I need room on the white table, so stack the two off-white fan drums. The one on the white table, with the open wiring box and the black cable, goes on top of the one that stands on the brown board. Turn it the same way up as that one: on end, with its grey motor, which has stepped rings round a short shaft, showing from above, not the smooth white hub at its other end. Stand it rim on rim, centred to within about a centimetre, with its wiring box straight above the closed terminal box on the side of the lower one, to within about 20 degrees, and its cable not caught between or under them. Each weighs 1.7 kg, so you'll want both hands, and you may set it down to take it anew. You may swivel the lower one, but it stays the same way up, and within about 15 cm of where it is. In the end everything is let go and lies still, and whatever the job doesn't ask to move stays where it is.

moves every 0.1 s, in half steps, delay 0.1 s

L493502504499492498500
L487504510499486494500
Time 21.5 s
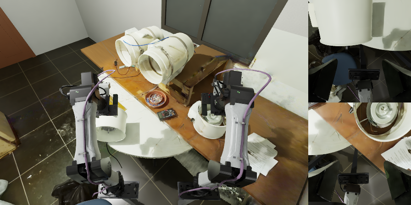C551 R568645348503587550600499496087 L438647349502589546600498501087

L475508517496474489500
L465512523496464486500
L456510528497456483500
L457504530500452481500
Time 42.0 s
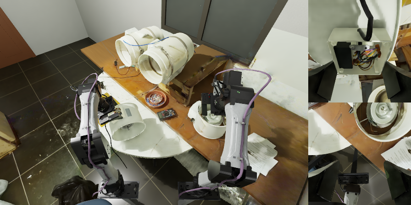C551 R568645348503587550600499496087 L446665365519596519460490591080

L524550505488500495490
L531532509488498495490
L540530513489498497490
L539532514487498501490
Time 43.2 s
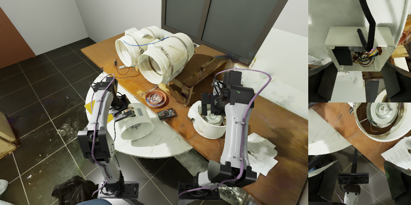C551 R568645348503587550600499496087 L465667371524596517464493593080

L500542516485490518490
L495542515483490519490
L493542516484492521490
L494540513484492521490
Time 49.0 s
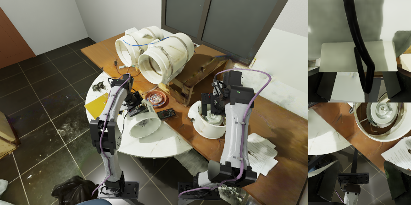C551 R568645348503587550600499496087 L482671381532593516463497593081

L523498507501504486490
L523498507501504486490
L522498506501504486490
L519498505502504487490
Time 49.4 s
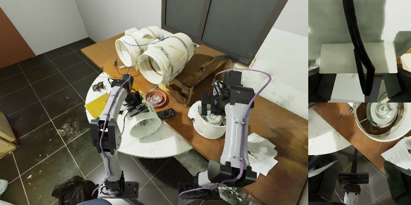C551 R568645348503587550600499496087 L483671381534593516463498593081

L516498504500504488490
L513496502502502492490
L510496501501502495490
L504496500
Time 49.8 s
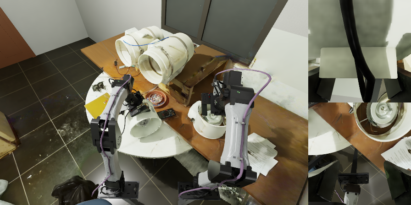C551 R568645348503587550600499496087 L485672382537591515464499593081

L502494499
L502494499
L502494499
L502494499
L503494498
L502496499
L502496499
L502496499
L502496499
L502496499
L502496499500500500514
L502496499500500500506
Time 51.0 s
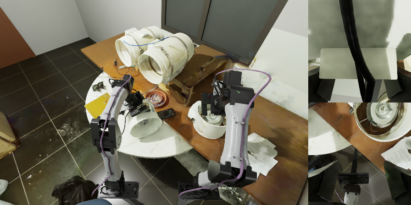C551 R568645348503587550600499496087 L485672382538591515464499593081

L502496499500500500505
L500496496
L497496495495494499500
L497496495495494499500
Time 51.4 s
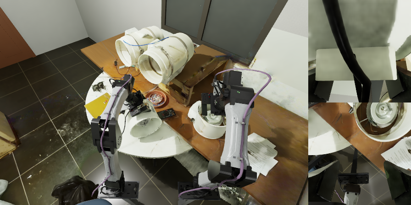C551 R568645348503587550600499496087 L485672383538591517467497594086

L497496495495494499500
L497496495495496499500
L491484493
L489472493499500498500
L481448488504504495500
L472430484508508493500
R493502504501502502500 L469422479516510484500
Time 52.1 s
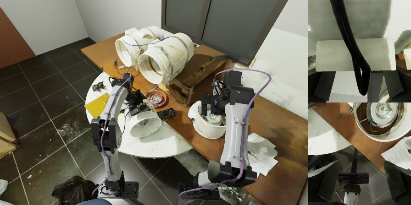C551 R568645348503587550600499496087 L485669382538591517467496594086

R486504508503504505500 L472418477522512475500
R474510515505506509500 L479420473527514468500
R464512521507508512500 L491412468533516462500
R459510525511510514500 L500408469540518458500
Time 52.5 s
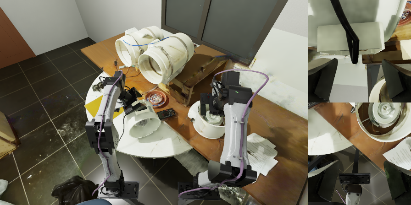C551 R566647348502587549600501495087 L479662381546586520468495595086

R455504527514512515500 L502408476543518458500
R454502525515514517500 L506424483563552481500
R450500525517514518500 L509438488586582507500
R452500524516514519500 L510452489604606527500
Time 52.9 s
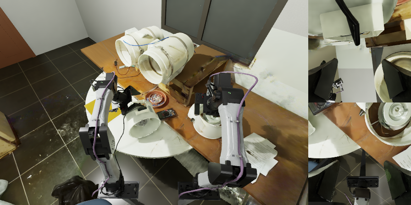C551 R560650351498587550599507492087 L478655379560575528478482596086

R450500525517514520500 L508466493612616536500
R451498527517514520500 L505484488609620542500
R449500523515514521500 L505494481608622548500
R447498524515512521500 L505494476608622548500
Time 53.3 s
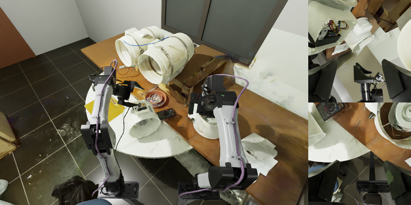C551 R553653354494585553598515487087 L478650382562570534532437571086

R448498522516512523500 L507494473607624551500
R448498522514512524500 L506494475607624551500
R447496520514512524500 L504498479606622553500
R443494522514510524500 L500500481606622553500
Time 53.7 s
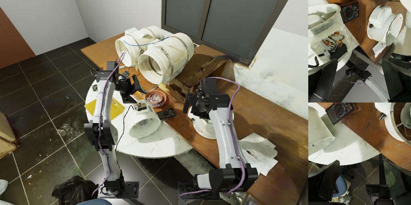C551 R546656356491583555596523482087 L479649381564569534573431502086

R442496520513510525500 L498502485607620555500
R443496518514510527500 L495496487610620556500
R443496518514510527500 L495488487613620554500
R444494515514510527500 L498492485596590536500
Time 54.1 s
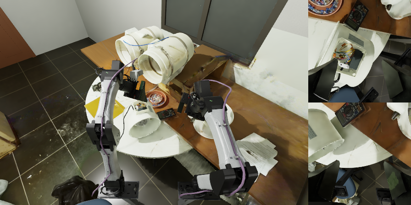C551 R538659358485581557592532478087 L479653380565570528563471428086

R446490516513508525500 L501488490577562517500
R457488514512508521500 L504484500562538503500
R463486513511506519500 L511478514554528493500
R467486510510504517500 L515476514547522489500
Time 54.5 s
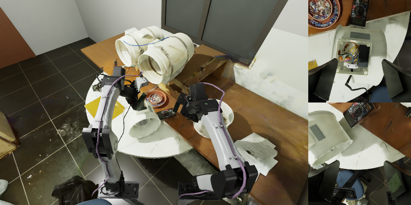C551 R532661359482579559589539475087 L479657377566570528545493411086

R469486507510504517500 L515474514543520486500
R471486506509502515500 L513470511542516484500
R470486504509502515500 L511468507542516484500
R470486504509502515500 L509468507542514484500
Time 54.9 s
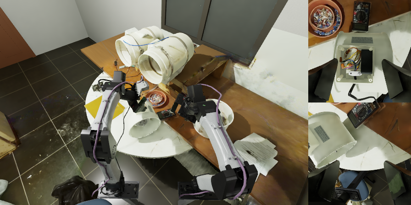C551 R529662360480577560586543474087 L480661378570564531539502408086

R474486504508502514500 L509462507537512487500
R480484502509500511500 L506458506531510489500
R485480502508500509500 L506454506525508492500
R487482501508498509500 L504458500521506492500
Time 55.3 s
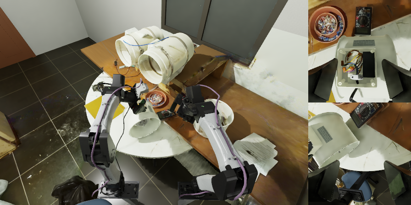C551 R528662360479576561585545472087 L481661379573559534536508407086

R487482501507498508500 L502460496518506494500
R487482501509498507500 L501462495516506493500
R488486500508498505500 L501466495515504494500
R491490501505498504500 L502478496510504497500
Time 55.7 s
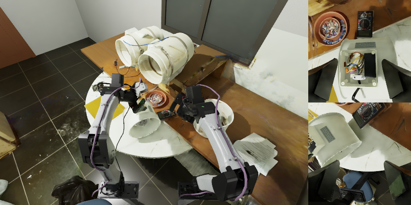C551 R527661360477575562584548474087 L481658379575556536535513407086

R497496502 L502494499
hold
L499506503
L498506501
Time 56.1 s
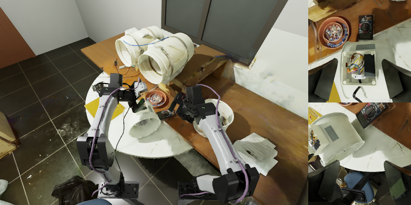C551 R526660360475573563583550475087 L481656379576553537534516407086

L498506501
L498506501
L498506501
L498504501
L498506501
L498504501
L498504501
L490510499498498497500
L482516497501496495500
L476522495502496492500
L475516494506498490500
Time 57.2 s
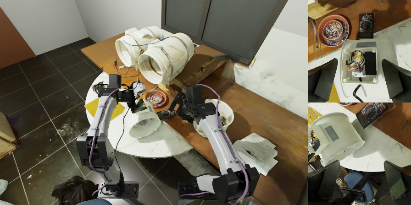C551 R526660360475573563583550475087 L479659379576553537536513408086

L488500495511500491500
L501492497515502494500
L507486503514504496500
L504482511512504497500
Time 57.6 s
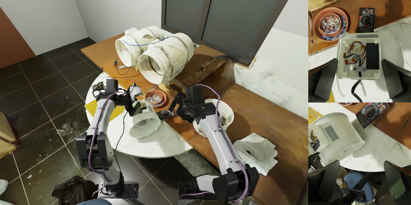C551 R526660360475573563583550475087 L476664379577551538538511408086

L503482512511504498500
L502486511511502498500
L502494511502502496500
L502502511496500493500
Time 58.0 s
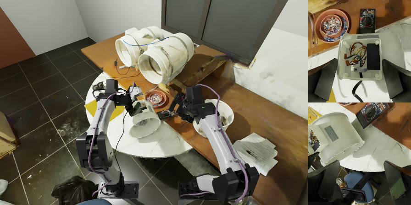C551 R526660360475573563583549475087 L476664379577551538537512408086

L503506510493500492500
L502508508489500490500
L503506505486498492500
L503504505486498492500
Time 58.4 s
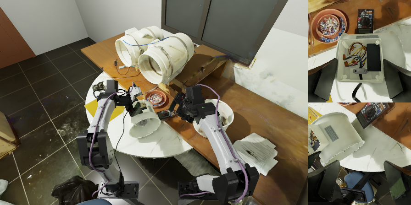C551 R526660360475573563583549475087 L476666379579550535537508407086

L502504503486496492500
L500504500484496493500
L500502500488496495500
L500500500491496496500
